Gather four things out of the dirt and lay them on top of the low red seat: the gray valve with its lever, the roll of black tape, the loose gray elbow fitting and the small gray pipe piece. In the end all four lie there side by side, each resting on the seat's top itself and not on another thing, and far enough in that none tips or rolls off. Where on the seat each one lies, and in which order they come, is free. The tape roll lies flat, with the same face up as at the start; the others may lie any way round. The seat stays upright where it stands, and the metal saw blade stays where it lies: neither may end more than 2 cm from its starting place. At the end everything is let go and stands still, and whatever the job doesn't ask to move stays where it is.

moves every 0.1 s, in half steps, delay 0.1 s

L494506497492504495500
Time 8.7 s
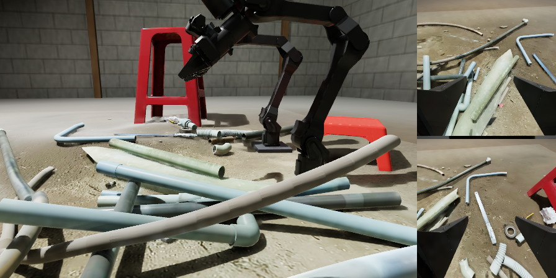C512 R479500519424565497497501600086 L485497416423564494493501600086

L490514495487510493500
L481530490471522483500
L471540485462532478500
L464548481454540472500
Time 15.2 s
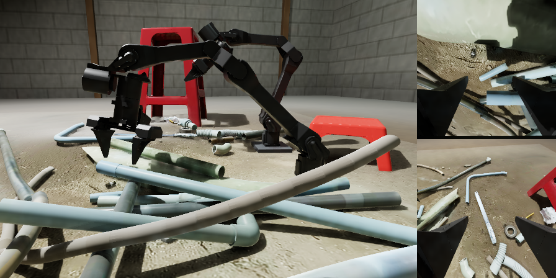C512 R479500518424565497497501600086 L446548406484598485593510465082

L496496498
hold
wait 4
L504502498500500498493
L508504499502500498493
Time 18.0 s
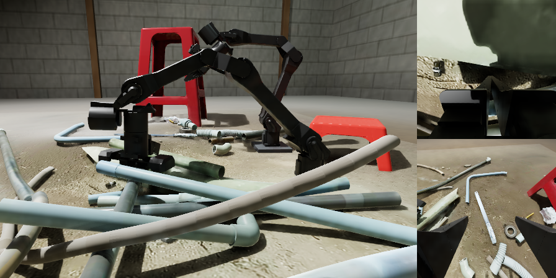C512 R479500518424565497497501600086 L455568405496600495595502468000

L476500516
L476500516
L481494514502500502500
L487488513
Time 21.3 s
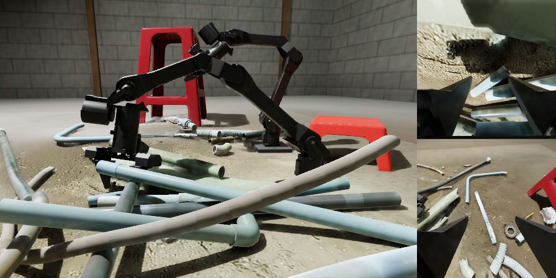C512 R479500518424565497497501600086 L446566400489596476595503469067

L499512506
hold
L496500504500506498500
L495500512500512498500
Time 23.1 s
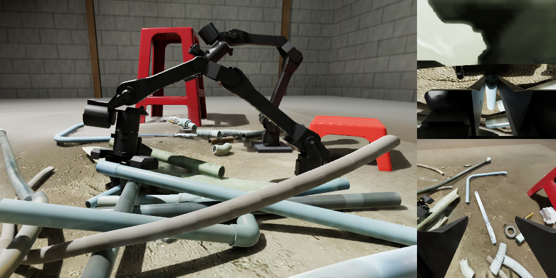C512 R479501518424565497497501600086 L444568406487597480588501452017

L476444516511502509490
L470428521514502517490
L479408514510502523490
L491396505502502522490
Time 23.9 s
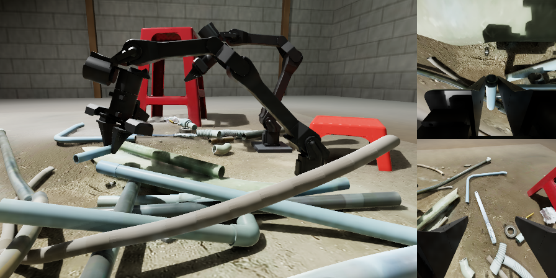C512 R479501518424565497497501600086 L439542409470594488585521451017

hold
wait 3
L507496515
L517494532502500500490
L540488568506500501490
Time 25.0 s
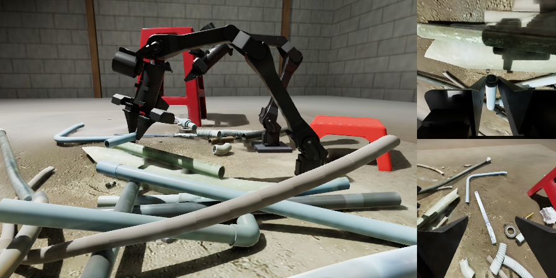C512 R479501518424565497497501600086 L452537429469595493584524451017

L596474597510502499490
L604474588510502497490
L611476582510502497490
L616474571510500497490
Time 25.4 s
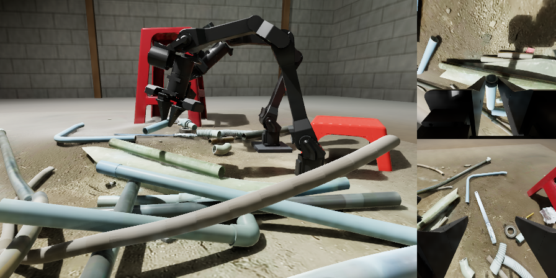C512 R479501518424565497497501600086 L469532446470595499584526452017

L619472565512500497490
L624472553512500495490
L629472544511502493490
L631472536511502493490
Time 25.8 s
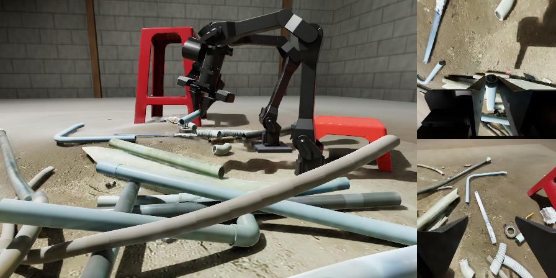C512 R479501518424565497497501600086 L493526460471596506584528454017

L634472530511500491490
L631478536511500489490
L631480542511502487490
L633488544512502483490
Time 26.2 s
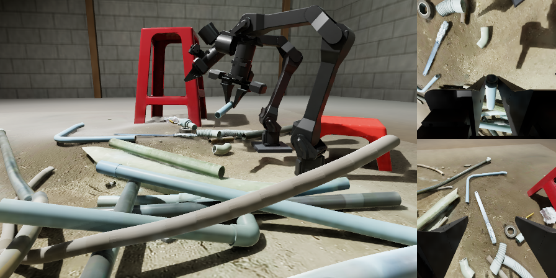C512 R479501518424565497497501600086 L519520467477596513585527455017

L633490544512502481490
L636494532508500479490
L637494522504500478490
L639494513500500478490
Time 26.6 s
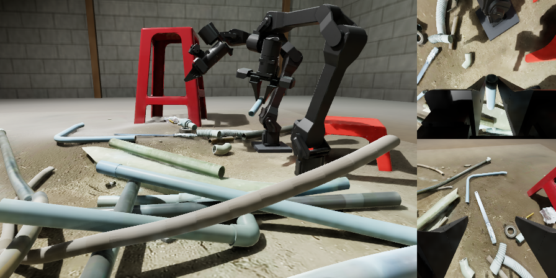C512 R479501518424565497497501600086 L545518475488597521587520456017

L640492509498502478490
L639494513496502478490
L637494521492500479490
R497510512498508496500 L637496522490500483490
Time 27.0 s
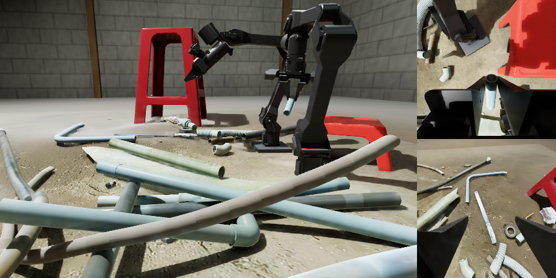C512 R479501518424565497497501600086 L573516478503598520589507455017

R494520526497514492500 L637494521489500487490
R489544557491530483500 L638496505487500489490
R487560581488544477500 L637496492487498491490
R489576597484556472500 L625512477482500498490
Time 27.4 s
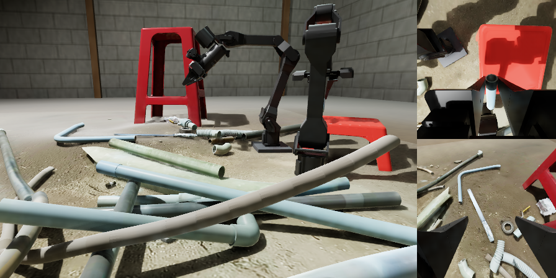C512 R478506526430571505512504599086 L604515482513599511589494455017

R493578604485560470500 L613530470478500504490
R500580608482562472500 L564548478479500512490
R506578607484562474500 L523556490481500514490
R511572601486558477500 L500546498485500513490
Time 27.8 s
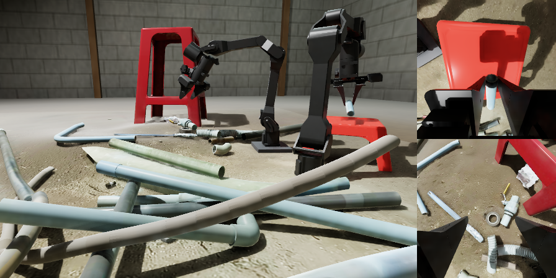C512 R477522547451585522552508585086 L622522478508600497590491456017

R516566594486554479500 L500532498489500509490
R514548568489540485500 L500512500496500504516
R510532545495526489500 L500502498498500502516
R504514518498512496500 L500498498500500500515
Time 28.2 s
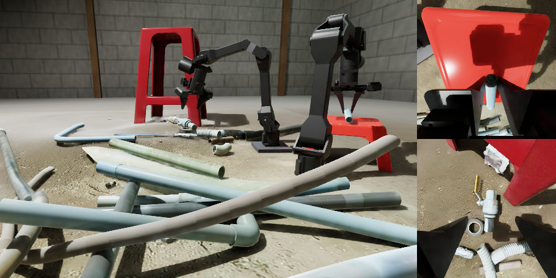C512 R480533562470591527577506563086 L622528478503600491590493457017

R500504504
hold
hold
hold
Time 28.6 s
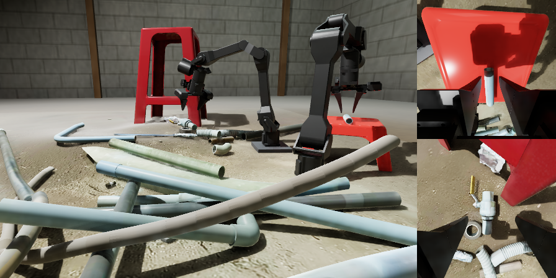C512 R480535565473592528580505560086 L622527477503600491590494456032

hold
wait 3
R496512500494498495493 L500482500507500495500
R492524497491496493493 L502466502511500489500
R488556497487494491490 L479440512520492482506
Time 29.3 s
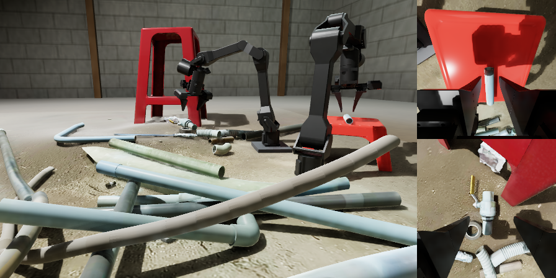C512 R480536565474593526580505560078 L622525477505600494590493456032

R482582498485494489494 L454424522528482478506
R486578501491496491500 L409452524521468488516
R492560503496498498505 L379490525508458499513
R494540503 L362510512500452502519
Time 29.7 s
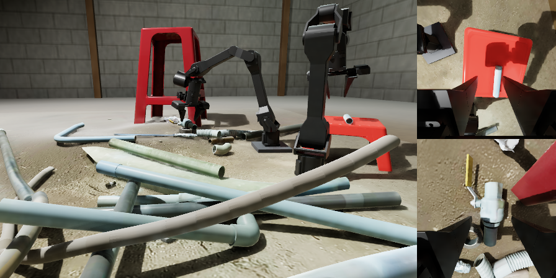C512 R477550564479596518579506561071 L609515481515598510595488470049

R496532502 L361508499502450502512
R500514500500500500460 L363508481504446502520
R500506498500500500460 L366508474504444502512
R500500500500500500460 L366508476502440502513
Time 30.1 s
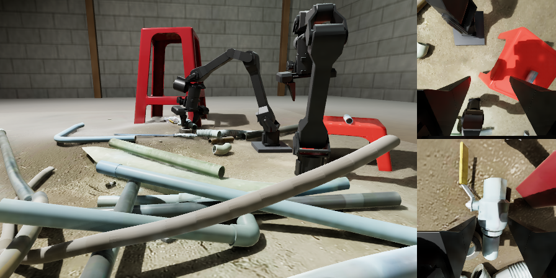C512 R476555565479596518579506561047 L582516480509598516599490506076

R500502500500500500463 L363508481502438504505
R498500500500500500464 L363508485500438504505
R500500500500500500464 L362506489502438504500
R500482500500500500464 L365506480502440504500
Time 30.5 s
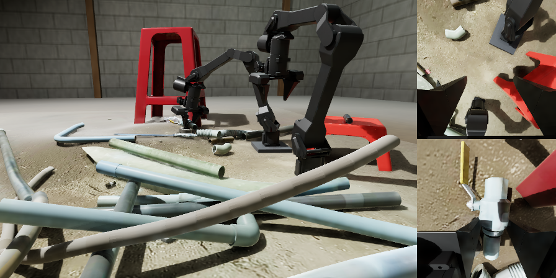C512 R477555565479596518579506561037 L558517476500598519590492543085

R500468500 L366506468500442504500
R509436495 L374502448500444504500
R515412491 L382500433500444504500
R515424491 L398494412498446504500
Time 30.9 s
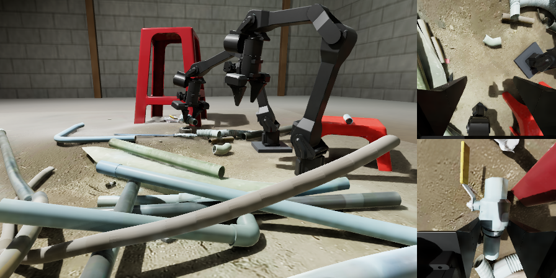C512 R477549565479596518579505561037 L531519469490598517565493576085

R511448493 L409490397498446504500
R506478497 L428486383498448504500
R502492500 L443482376498448502500
L462480370496448502500
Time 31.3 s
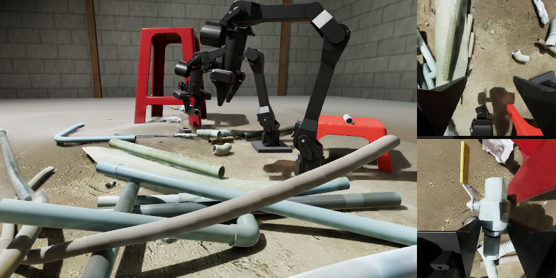C512 R479537563479596518579506562037 L513517449482598511532496595085

L474478365496446502500
L492480369496448502500
L501480376498452502500
L506486412498466502500
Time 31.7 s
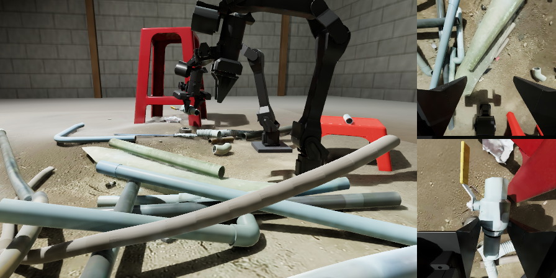C512 R479537563479596518579506562037 L508513422479598501495498600085

L507492444498478500500
L504496476500490500500
L503500490
hold
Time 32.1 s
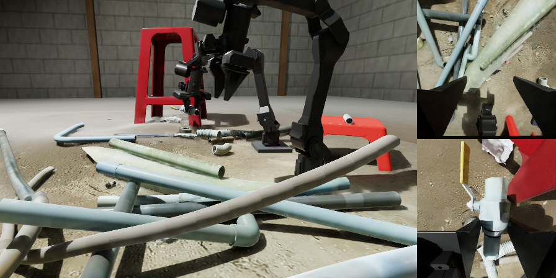C512 R479537563479596518579506562037 L510511409479598496477499597085

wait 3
R500496482500494500490
R501496468500490500490
R505490428500478498490
R509484398500470498490
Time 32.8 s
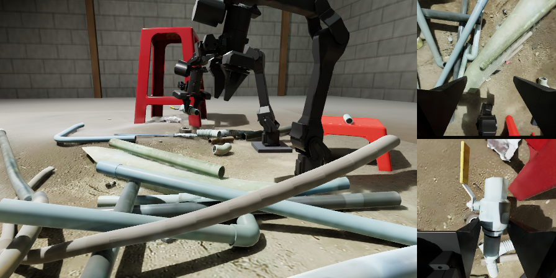C512 R479536558478596517576505565037 L510511409479598496477499597085

R517480377500462498490
R528478372500458498490
R542476375500456498490
R551478378500456498490
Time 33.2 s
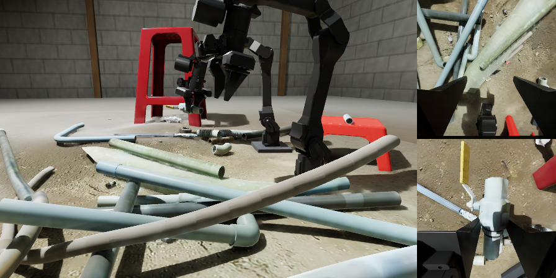C512 R483532535476596511556504583037 L510511409479598496477499597085

R561478385500454498490
R568478388500454496490
R582476397500452496490
R589474402500450498490
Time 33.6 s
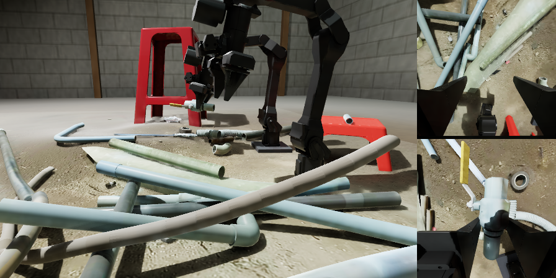C512 R495527511474597503527504596037 L510511409479598496477499597085

R598474415500448498490
R604474419502444498490
R606478421502440496490
R606480419502434496490
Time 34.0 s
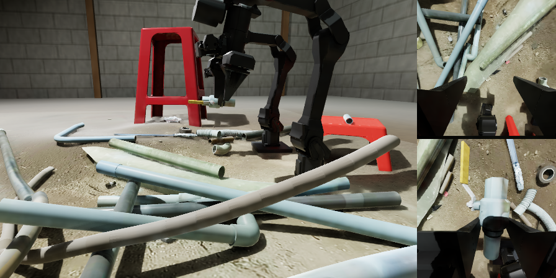C512 R515521494476597495489503599037 L510511409479598496477499597085

R603484423502432498490
R603488427502430498490
R606490437502428498490
R608490444502428498490
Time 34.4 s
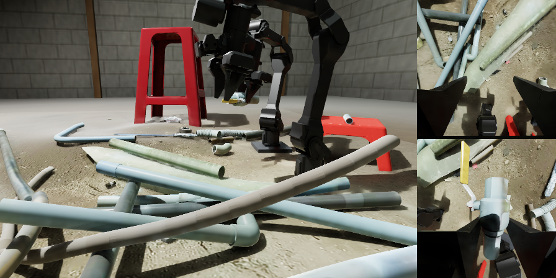C512 R533519480481597487450502587037 L510511409479598496477499597085

R612492458502430498490
R615494468504430498490
R618494481504430498490
R618494489502430500490
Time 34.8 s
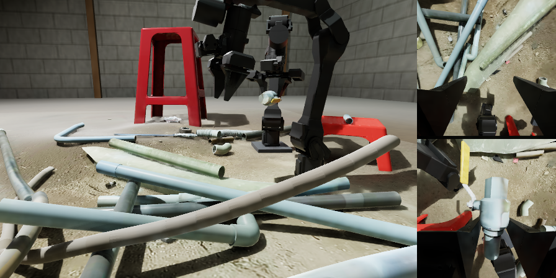C512 R558517470491598481412501547037 L510511409479598496477499597085

R617498497502430500490
R618500503502428500490
R619500513504428500490
R623502521504430500490
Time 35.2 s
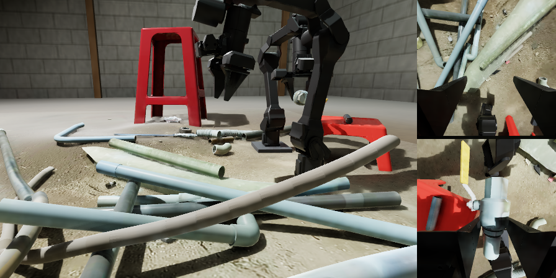C512 R581516469501598481400500499037 L510511409479598496477499597085

R621502535504430500490
R618504549504430502490
R613504564502428502490
R608504576502430502490
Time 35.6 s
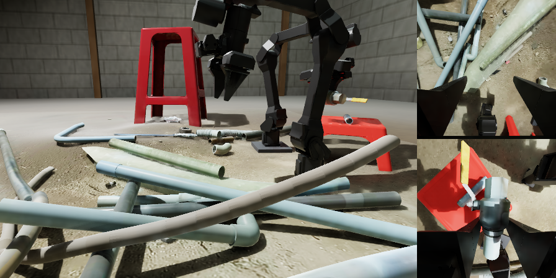C512 R605517477508599486413500451037 L510511409479598496477499597085

R589522578504438504490
R572540575503446506490
R536552545504470504490
R512554517504488504490
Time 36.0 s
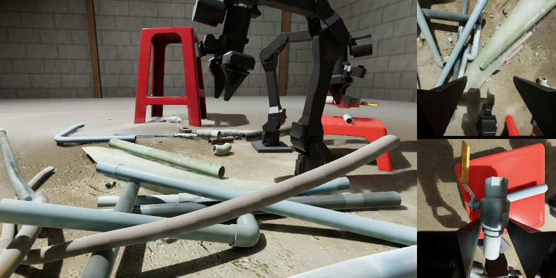C512 R621521490510599491437499422037 L510511409479598496477499597085

R500542502
R500528500
R500512500500500500522
R500502500500500500522
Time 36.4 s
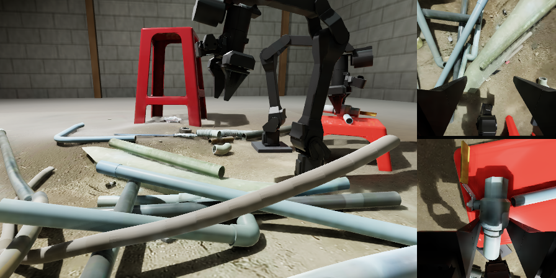C512 R623530492508599493441500419037 L510511409478598496477499597085

R500498500500500500521
hold
hold
hold
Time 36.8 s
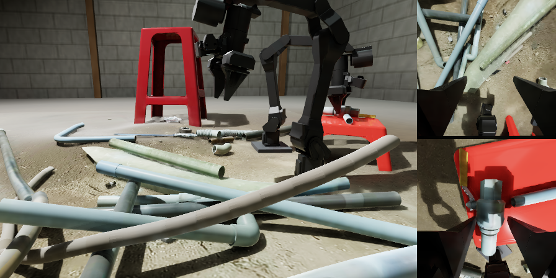C512 R623530492509599493441500419057 L510511409478598496477499597085

hold
R498482500498500498500
R498466502
R484438482497512494500
R467422463495522491500
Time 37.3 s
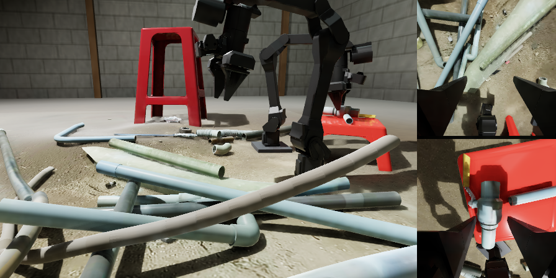C512 R622525492510599492440500420057 L510511409478598496477499597085

R432448434497542494510
R405482417500556498510
R387500421500564500511
R382498433498564498505
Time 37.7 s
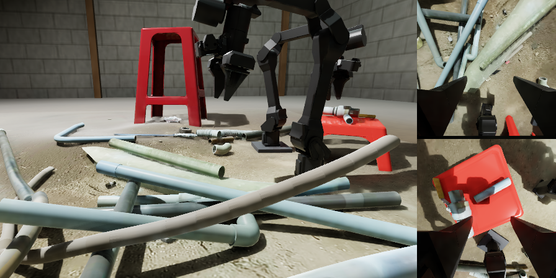C512 R608517478510599487418500443069 L510511409479598496477499597085

R372498452496566498511
R367498464496568500507
R365500482498568500509
R362502491500570500500
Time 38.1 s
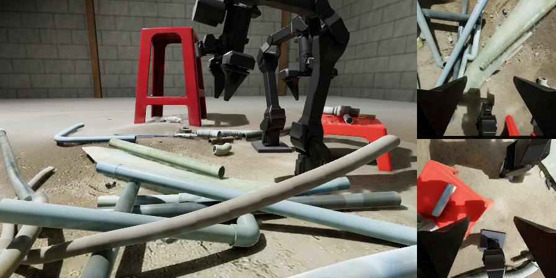C512 R582516469503598482401501486081 L510511409479598496477499597085

R363504506500570500505
R362506514500572500500
R365508528502570498500
R368510538504570496500
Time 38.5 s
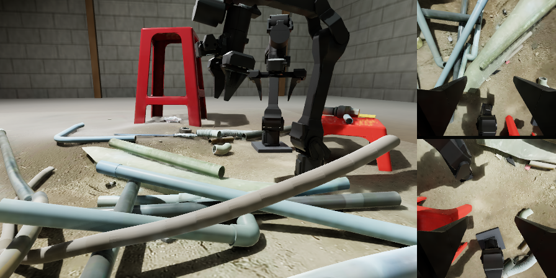C512 R554517471494598483407501535084 L510511409479598496477499597085

R375512555504570496500
R381510568502568498500
R387512576500566500500
R388516580500564500500
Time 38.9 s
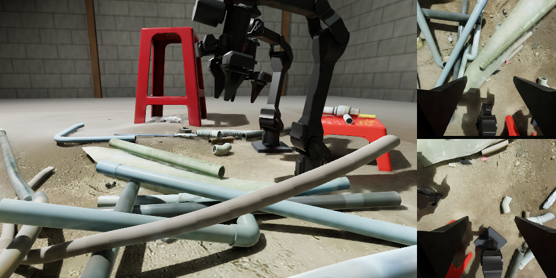C512 R532519481489599488430501571084 L510511409479598496477499597085

R388522578500558500500
R388526578500554500500
R392528579500548500500
R394528583500544500500
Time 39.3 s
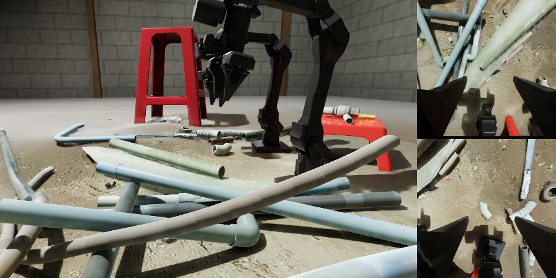C512 R507524499486599495469501595084 L510511409479598496477499597085

R401528591500542500500
R409526600500540500500
R422526611500540500500
R431526616500538500500
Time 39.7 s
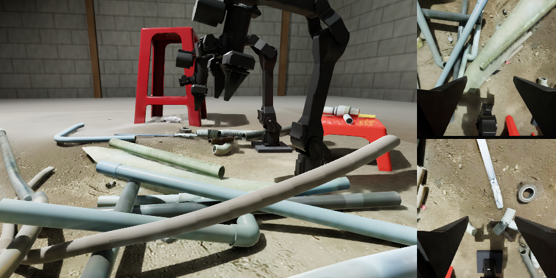C512 R488530518485599499498501600084 L510511409479598496477499597085

R445524617500534500500
R455522614500532500500
R470516586500524500500
R483510557500516500500
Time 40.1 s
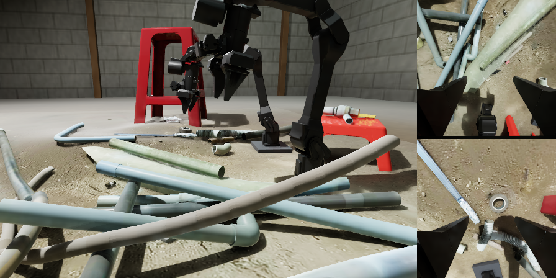C512 R479534539486599502520501598084 L510511409479598496477499597085

R494504524500506500500
R497502506
hold
hold
